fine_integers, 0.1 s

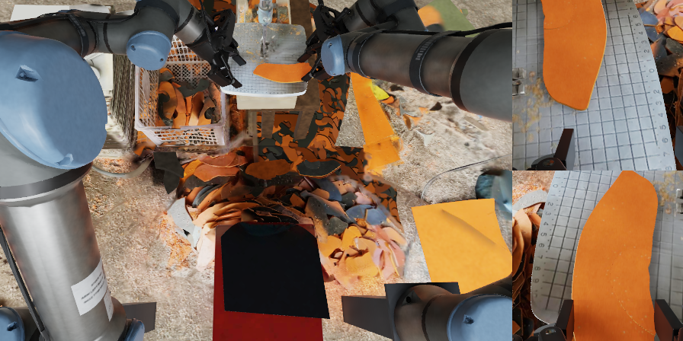R 644 -163 15, -6 56 -83, 99 11 0, 57. L 622 13 27, -10 -58 -81, -99 16 0, 68. Camera 74 -9 758, 35 -2 -94, -2 -100 1
64433,-16264,1461,-17624,-19715,-5458,5715,62153,1253,2712,16904,-19836,5490,6829

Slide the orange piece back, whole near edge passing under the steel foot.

63770,-14812,1390,-17634,-19744,-5465,4711,62155,1257,2712,16905,-19835,5491,6810
